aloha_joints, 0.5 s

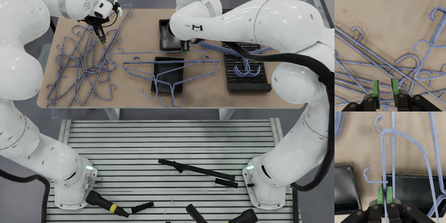R joints 34 12 2 -110 0 122 125, 496 -63 100, -1 0 -100, -100 -2 1, 4. L joints -23 3 12 -120 0 124 54, 546 305 116, 0 -1 -100, -90 -43 0, 20. Camera -192 7 945, 42 0 -91, 0 -100 0
[-0.409, 0.045, 0.217, -2.101, 0.004, 2.161, 0.938, 0.24, 0.589, 0.212, 0.029, -1.914, 0.002, 2.121, 2.187, 0.05]

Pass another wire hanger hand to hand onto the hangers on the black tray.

[-0.375, 0.230, 0.251, -1.916, -0.046, 2.142, 0.714, 0.24, 0.546, 0.114, 0.002, -2.091, 0.024, 2.196, 2.105, 0.00]
